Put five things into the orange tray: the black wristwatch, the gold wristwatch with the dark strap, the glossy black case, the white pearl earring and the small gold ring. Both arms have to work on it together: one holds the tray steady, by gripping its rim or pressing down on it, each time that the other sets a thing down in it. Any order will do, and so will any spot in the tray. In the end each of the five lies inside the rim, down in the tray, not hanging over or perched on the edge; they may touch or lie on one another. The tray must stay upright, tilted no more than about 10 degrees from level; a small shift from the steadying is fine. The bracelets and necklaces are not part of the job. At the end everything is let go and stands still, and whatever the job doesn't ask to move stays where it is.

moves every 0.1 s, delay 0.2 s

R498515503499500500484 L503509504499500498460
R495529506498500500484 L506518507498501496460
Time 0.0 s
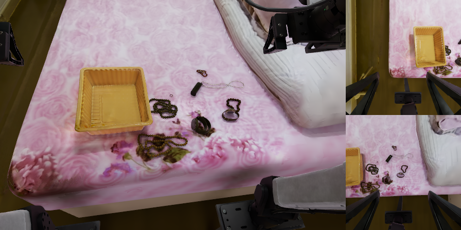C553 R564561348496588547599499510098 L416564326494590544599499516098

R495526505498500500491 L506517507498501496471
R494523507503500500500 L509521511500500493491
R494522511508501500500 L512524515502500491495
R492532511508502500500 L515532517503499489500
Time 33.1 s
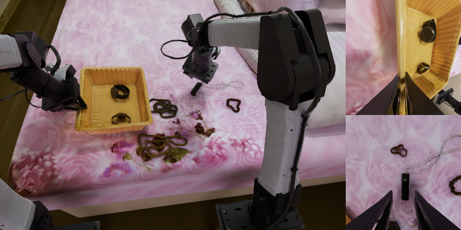C553 R528624389513592536588506453045 L437621347535591524589460520011

R501500498
hold
hold
hold
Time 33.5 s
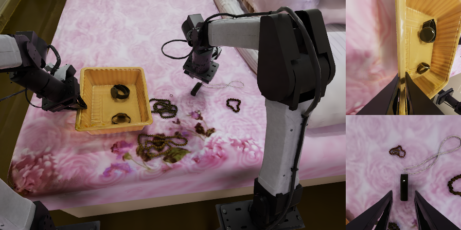C553 R529623389514592536588506452045 L437621347535591524589460520011

hold
hold
hold
hold
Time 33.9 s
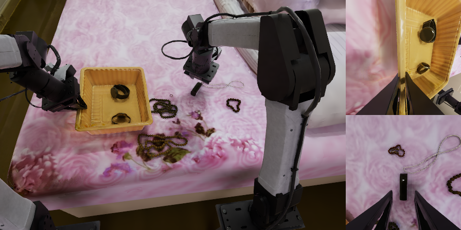C553 R529624389514592536588505452045 L437621347535591524589460520011

R498509501498500500500
R497517502496500499500
R497521502496500498500
R497522503496500499500
R497517503497501499500
R497512504
R496510504499501500500
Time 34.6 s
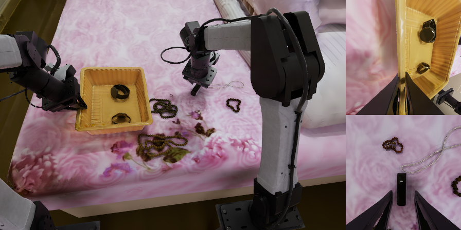C553 R529630388516594531588501452045 L437621347535591524589460520011

R497509504499501500500
R496509504
R496509504499500500500
R497509504
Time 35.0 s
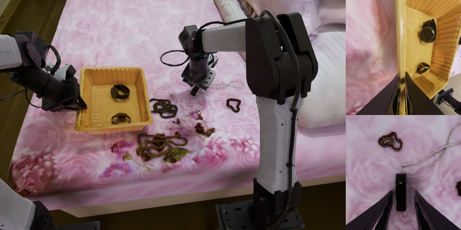C553 R529633388517594529587499451045 L437621347535591524589460520011

R496506504500500500495
R496503504500500500495
R496502504500500500494
R496501505501500500494
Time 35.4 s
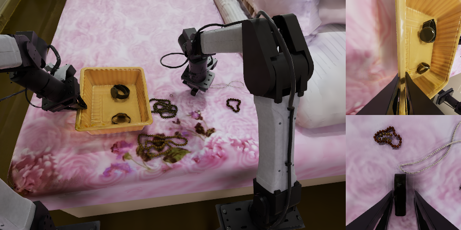C553 R529636388518595527587498451042 L437621347535591524589460520011

R497501504501500500494
R497502503500500500494
R498501503500500500494
R498501502500500500494
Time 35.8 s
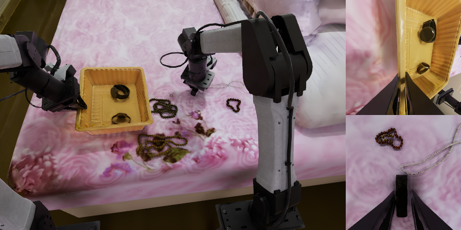C553 R529636389517595527587498451033 L437621347535591524589460520011

R500500500500500500494
R500500499500500500494
R500500499500500500494
R500500499500500500494
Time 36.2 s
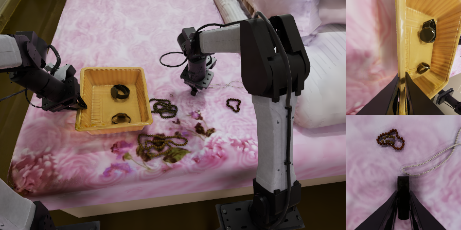C553 R528636390517595528587498451024 L437621347535591524589460520011

R500500500500500500494
R500500499500500500495
R500500499500500500495
R500500499500500500507
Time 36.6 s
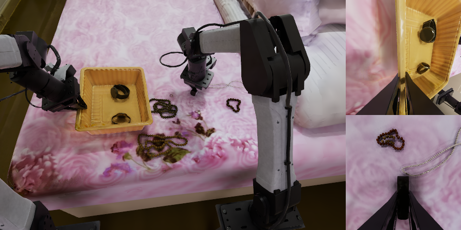C553 R528636390517595528587498451022 L437621347535591524589460520011

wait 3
R500485500503499501500
R500471500506499502500
R500448500510498504500
R499426502515496507500
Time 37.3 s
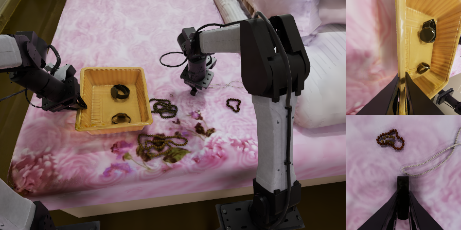C553 R528636389517595528587498451022 L437621347535591524589460520011

R487415500517492508500
R475417495515488509500
R464442488509484507500
R455464483503481505500
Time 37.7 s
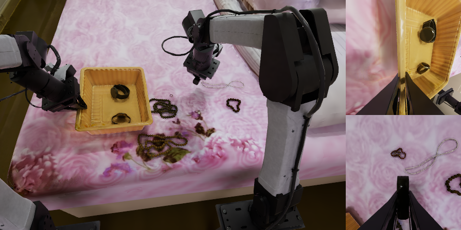C553 R528617390512591540588509453022 L437621347535591524589460520011

R452475482501480504500
R465478488501484504500
R465478490502485504500
R462478489502484504500
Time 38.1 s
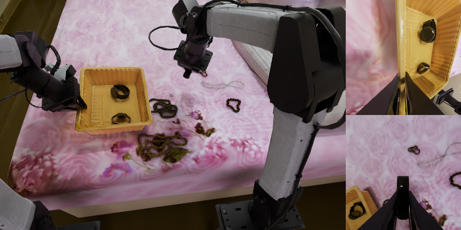C553 R516609384503590543593513467022 L437621347535591524589460520011

R454479487501482505500
R460481489501484505500
R461486488500484504500
R461493487499484503500
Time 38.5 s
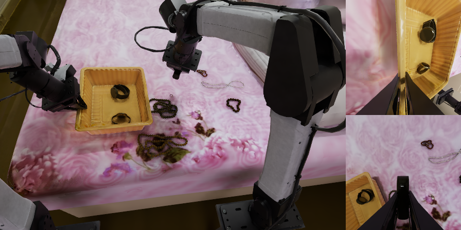C553 R506606380496590542597515479022 L437621347535591524589460520011

R456496485498482502500
R461498488498484502500
R461500487497484502500
R461500487497484502500
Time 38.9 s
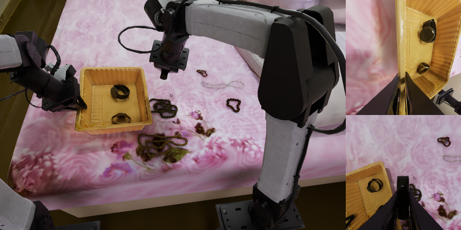C553 R495604376488591541598516492022 L437621347535591524589460520011

R455499486498482502500
R461498487498485503500
R461499485498484503500
R461499485498485503500
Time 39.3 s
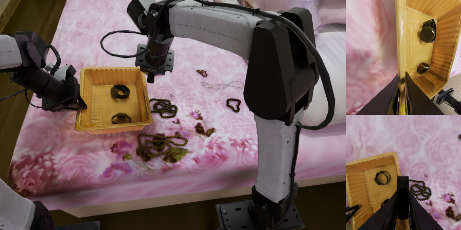C553 R484606373483592536599516504022 L437621347535591524589460520011

R455499485499483503500
R461500486499485502500
R462505485498485502500
R463509485498486501500
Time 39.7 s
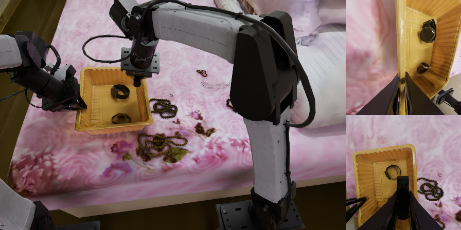C553 R473606368478592533597518516022 L437621347535591524589460520011

R458512485498485501500
R465509486498487501500
R470517487497488500500
R475523489497489499500
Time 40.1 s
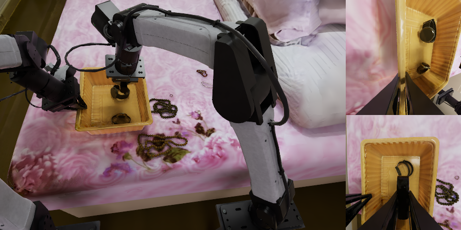C553 R462610364475593528595517526022 L437621347535591524589460520011

R475529491497489498500
R478525492497490498500
R482522493497492499500
R486516495498494500500
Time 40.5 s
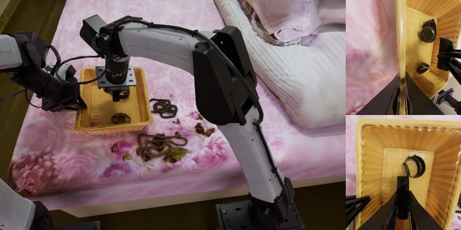C553 R457619361477594524593514533022 L437621347535591524589460520011

R489514497498495500500
R489513498498495500500
R488512497498495501500
R490509496498495501500
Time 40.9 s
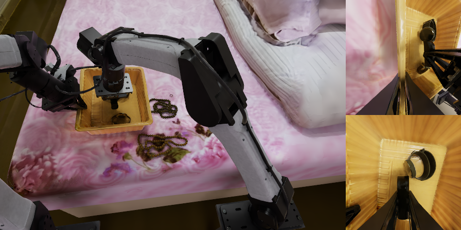C553 R455626360480596521593512535022 L437621347535591524589460520011

R490507496498495501500
R490507496499495501500
R490508496498495501500
R490509495498495501500
